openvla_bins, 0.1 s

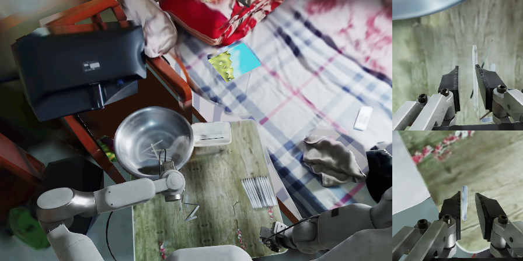R 280 447 1174, -22 37 90, 30 -85 42, 19. L -94 263 1260, -3 30 95, 98 -16 8, 18. Camera 1336, 0 -44 -90

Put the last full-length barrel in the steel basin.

128 128 128 128 128 128 49 131 131 129 128 128 129 49
